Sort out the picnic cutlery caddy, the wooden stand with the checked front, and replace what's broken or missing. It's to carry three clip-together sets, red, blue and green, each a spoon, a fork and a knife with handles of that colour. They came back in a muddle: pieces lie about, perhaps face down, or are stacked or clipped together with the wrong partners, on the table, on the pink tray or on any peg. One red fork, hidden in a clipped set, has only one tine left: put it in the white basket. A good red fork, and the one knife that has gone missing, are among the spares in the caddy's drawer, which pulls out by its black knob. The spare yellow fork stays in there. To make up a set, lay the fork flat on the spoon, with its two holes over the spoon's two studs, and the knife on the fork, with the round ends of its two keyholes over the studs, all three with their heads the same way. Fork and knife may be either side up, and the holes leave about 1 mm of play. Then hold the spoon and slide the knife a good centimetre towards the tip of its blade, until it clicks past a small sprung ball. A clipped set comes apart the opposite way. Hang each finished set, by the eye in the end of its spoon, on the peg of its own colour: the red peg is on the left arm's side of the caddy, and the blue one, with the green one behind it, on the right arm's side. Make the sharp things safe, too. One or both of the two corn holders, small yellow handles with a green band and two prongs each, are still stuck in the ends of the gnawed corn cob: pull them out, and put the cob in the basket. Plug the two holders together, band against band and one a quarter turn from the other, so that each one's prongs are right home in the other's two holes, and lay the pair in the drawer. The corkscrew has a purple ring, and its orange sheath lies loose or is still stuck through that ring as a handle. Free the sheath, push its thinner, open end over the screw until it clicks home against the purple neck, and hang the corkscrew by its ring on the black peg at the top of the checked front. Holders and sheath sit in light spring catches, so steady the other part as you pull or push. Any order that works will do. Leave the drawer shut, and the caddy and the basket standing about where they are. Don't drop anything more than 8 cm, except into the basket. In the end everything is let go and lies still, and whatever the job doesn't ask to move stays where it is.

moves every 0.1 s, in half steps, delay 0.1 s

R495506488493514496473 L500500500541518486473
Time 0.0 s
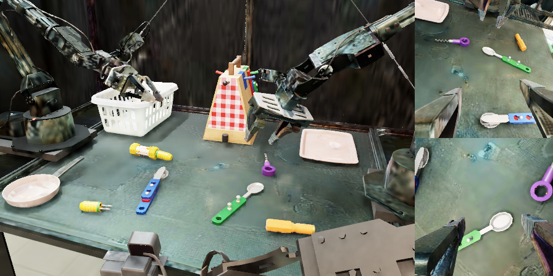C523 R528578431453583531586535537062 L469560454587537466476471407063

R487514478485526492473 L500500500583536472473
R479514468482532489484 L500498498604546462484
R475512467482534489500 L499498496606548463500
R477512467482534489500 L500498494606550463500
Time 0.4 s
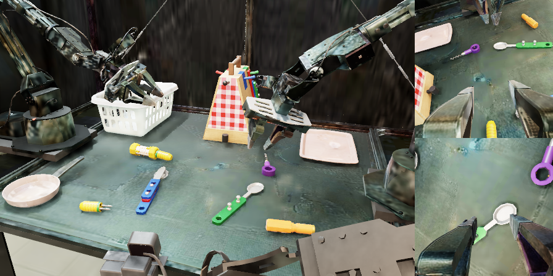C523 R526582427465589529593532515035 L469560455586539468454536419037

R479514468483534487500 L500498494606550463500
R477512467482534489500 L514508503576534486500
R477512467482536489500 L528520513547518510500
R478512466482536489500 L542522523531506522500
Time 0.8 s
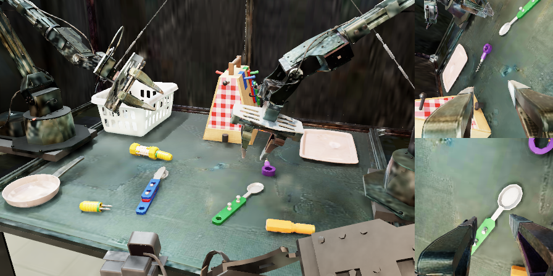C523 R523585422476594526596526493035 L470562456584545469446574460037

R480512466482536489500 L547520528531502524500
R478512466480536489500 L547518528531502526500
R478510466480534489500 L547518526531504526500
R478510466482534489500 L549518527529504526500
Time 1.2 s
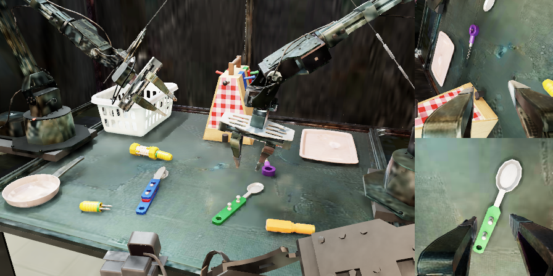C523 R519588417489598518593516469035 L476567461574564479433570478037

R478510464482536491500 L548516529527504525500
R478510464480536491500 L547516526527506525500
R478510464480536489500 L547516526527506525500
R483524477487522495500 L547516526527506525500
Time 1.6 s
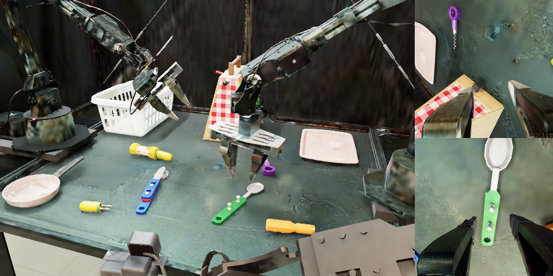C523 R516591411499600508585505447035 L484572466561579490420560494037

R488540489494510499500 L547514528529508526500
R492528498 L547514528529508526500
R498510500 L547514526526508527500
L547512526526508527500
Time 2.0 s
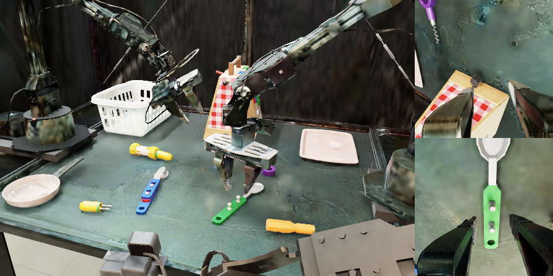C523 R513597409501600504581501441035 L491577471545589503411544509037

R504498501 L547512528527508525500
R504498501 L548510529527508525500
R502496500 L548510529527506525500
R502496500 L548510529526506527500
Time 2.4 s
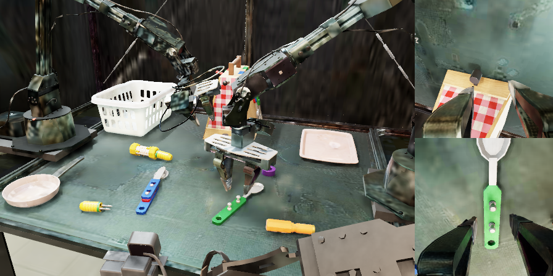C523 R513597409501600504581501441035 L499582477528595517405524520037

R502496500 L550508529526506527500
L547508526525504525500
L541502525522502520500
R498496500 L534498519517502515500
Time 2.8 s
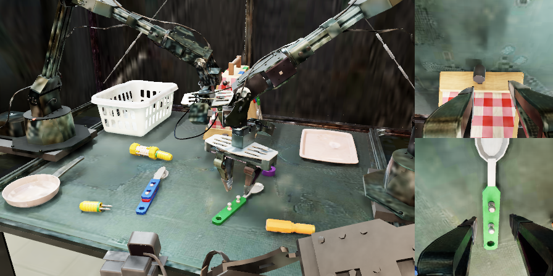C523 R514597409501600504581501441035 L506587482511594532403502526037

R498496500 L524490510511502507500
L515490506
L511492505
L509496504
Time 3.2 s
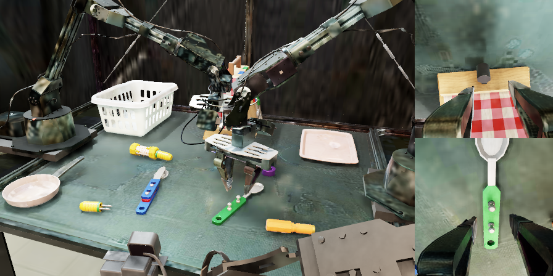C523 R514597409501600504581501441035 L509590484505592538404494527037

L509496504
L507496504
L507496506
L507494504
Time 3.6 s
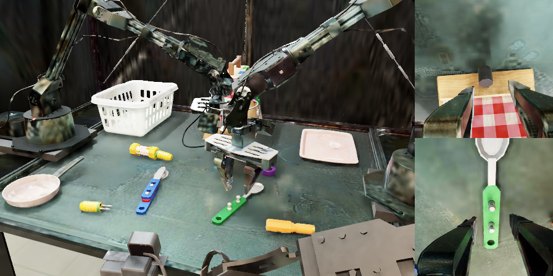C523 R514597409501600504581501441035 L510592485505592538404494527037

L504492501
L504488501
L502484499
L502484499
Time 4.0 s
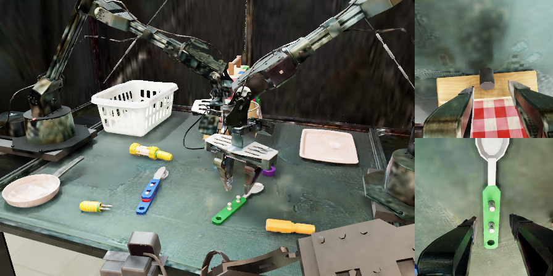C523 R514597409501600504581501441035 L510594486506592538404495527037

L502484499
L502484499
L502484499
L502484499
L502484499
L502486499
L502490499
L502494500
hold
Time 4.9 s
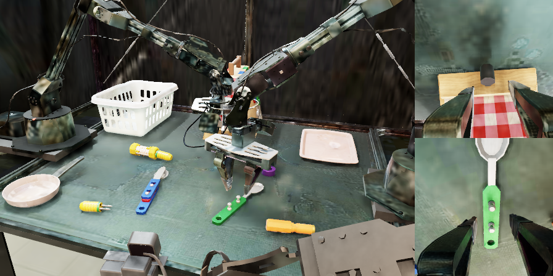C523 R514597409501600504581501441035 L511592486507592538404496527037

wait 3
R501514502 L503512503498498500500
R501524504 L505522503
R503532503500498500500 L507526506
R505532503 L505530505
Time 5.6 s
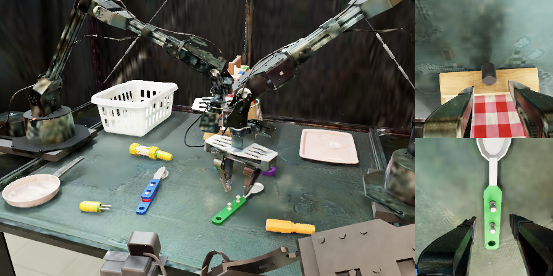C523 R513598409500600504581502441035 L511592486508592537404497527037

R503528503 L501534504
R503526503 L501532504
R503526503 L500532506
R505526503 L499534506
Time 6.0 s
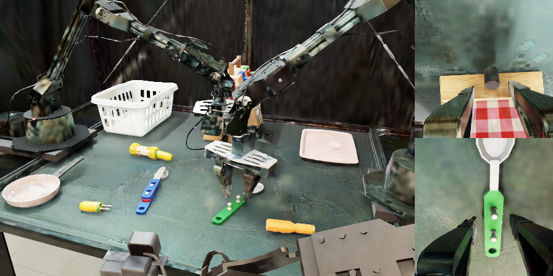C523 R513602409499600504581503441035 L512595487508593537404498527037

R505526503 L498534508
R505522503 L498530508
R505516503 L497526503
R505510503 L495522503
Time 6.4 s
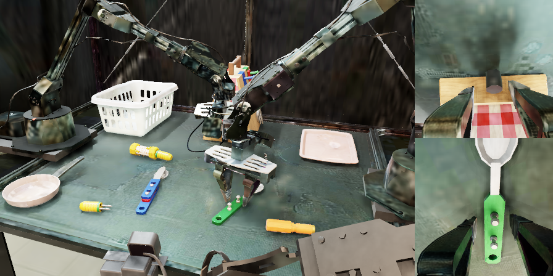C523 R513604409499600504581503441035 L513596488509593537404498526037

R505510503 L494522500
R503508503 L496520501
R503508503 L496520501
R503504503 L496516501
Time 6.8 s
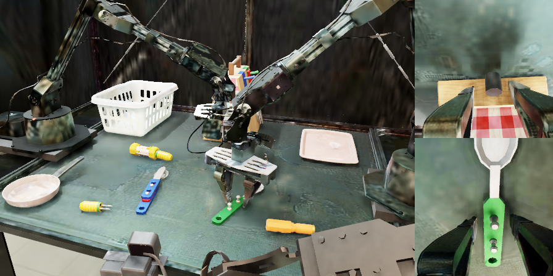C523 R514605409500600504581502441035 L512598488507593537404497526037

L498508501
L498504501
hold
hold
R498500500500500502464 L498502501498500500464
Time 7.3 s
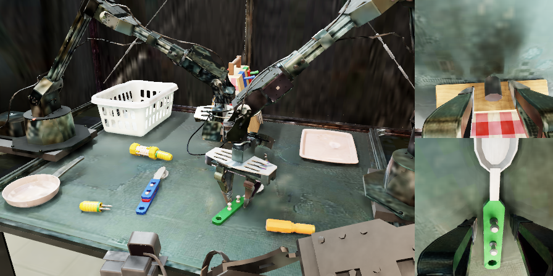C523 R514605410501600504581502441035 L512599488507593537404497526037

R498500500500500502464 L498502500498500500464
R500500500500500500478 L500500500500500500478
R500498500500500500479 L500498500500500500483
R498498500500500500479 L500498500500500500483
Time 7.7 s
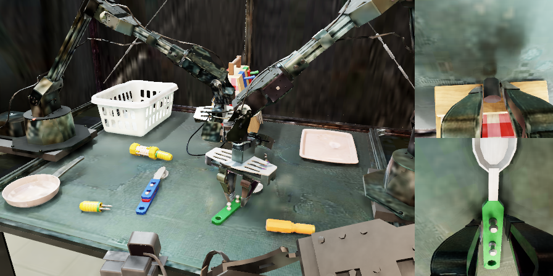C523 R514606410500600504581502441021 L512599488507593537404497526018

L500498498500500500483
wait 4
R490484499500492500490
R479468503500484500490
R462472503500476500490
R455480505500474502490
R457492506500476502490
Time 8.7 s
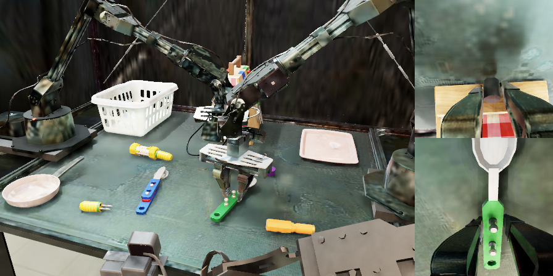C523 R511602410501600504587501451021 L512599488507593537404497526018

R468496504500484502490
R474502504500490502490
R479508503500494502490
R481510501499494504490
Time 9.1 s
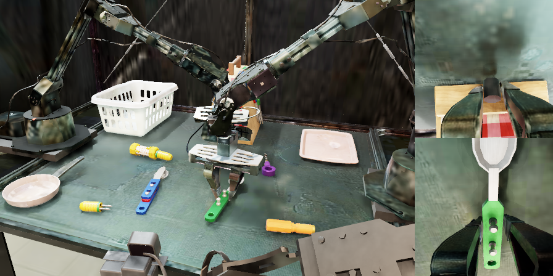C523 R507603410501600504592500461021 L512599488507593537404497526018

R483510502
R481510501499496504490
R483510502500496502490
R485504502
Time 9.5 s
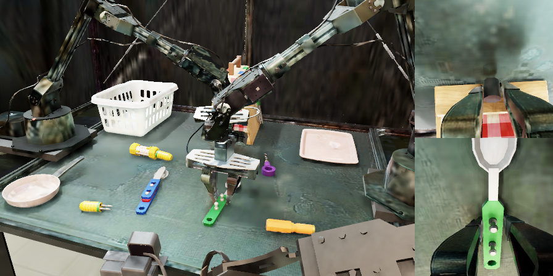C523 R505605410501600503593500464021 L512599488507593537404497526018

R489500501
R491500502
R491500502
R493500502
R494500500
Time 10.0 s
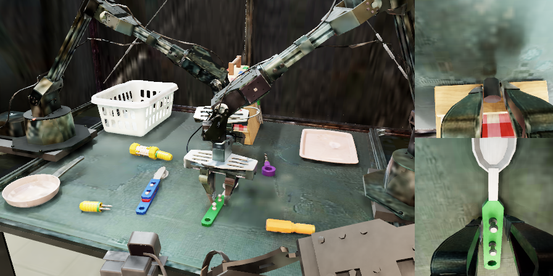C523 R505606410501600503593500464021 L512599488507593537404497526018

R496500501
R496500501
hold
R498500501500500502515
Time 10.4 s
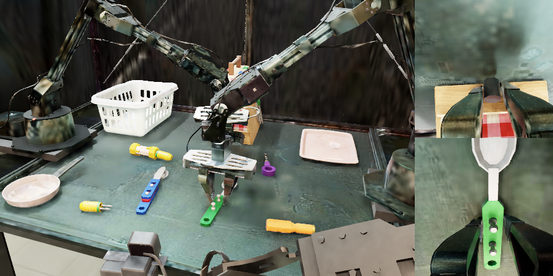C523 R504606410500600503593501464021 L512599488507593537404497526018

R500500500500500502515
R500500498500500500512
hold
R504500499
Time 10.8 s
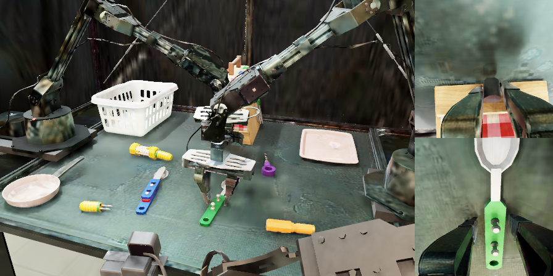C523 R503606410500600503593501464034 L512599488507593537404497526018

hold
hold
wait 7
R500470498
R501440496
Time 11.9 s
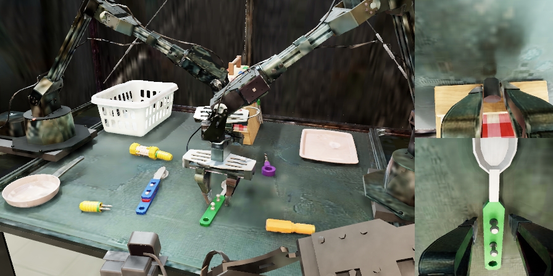C523 R504605410501600503593500464034 L512599488507593537404497526018

R497424497
R491442496499452504500
R491468496497404503500
R489482495497378503500
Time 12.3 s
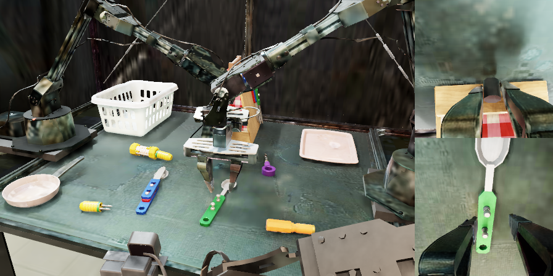C523 R506598410502600503598499482034 L512599488507593537404497526018

R489484495497374503500
R488486497497374503500
R488488497495374503500
R512482509492420515500
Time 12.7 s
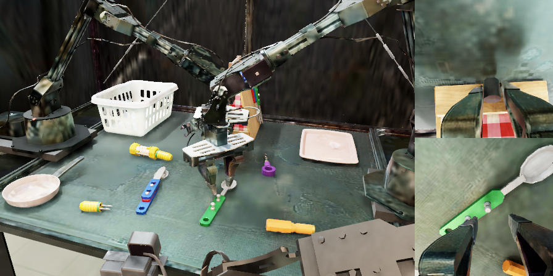C523 R507597410500600502580499560034 L512599488507593537404497526018

R538476522487466526500
R542472529484494529500
R548472539484500531500
R555472535481500532500
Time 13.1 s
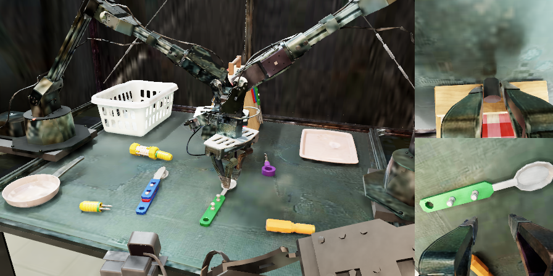C523 R514594413488599494560512579034 L512599488507593537404497526018

R550474531482500529500
R551476536482502529500
R555476535482500531500
R549478533483502527500
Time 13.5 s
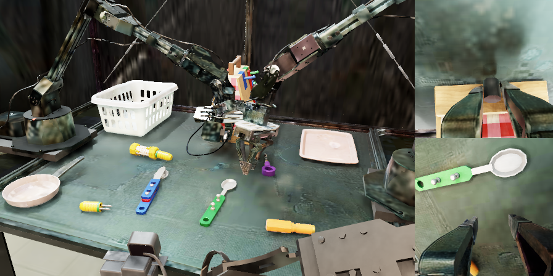C523 R524590419472595483553530580034 L512599488507593537404497526018

R547478541485504527500 L493502480
R551480544487502528500 L488502458
R552478548488502530500 L483500444
R545478557493504529500 L480500439
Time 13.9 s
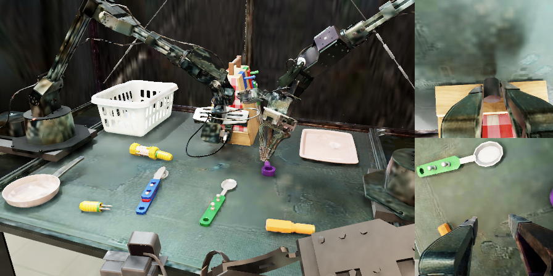C523 R534586427457587476545543578034 L511599485507593537403497526018

R540480562495502528500 L478498439
R539480566499502529500 L478500439
R527486548499504520500 L483500452
R520486552503504519500 L483500454
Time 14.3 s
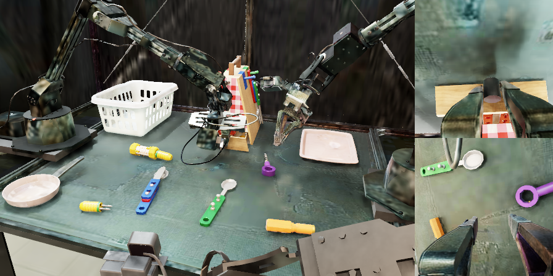C523 R542582439444579475536550578034 L509599475507593537403497526018

R515486562509502521500 L482500448
R517486579513504524500 L478500439
R511490563508506518500 L481500452
R504488565510506517500 L481500452
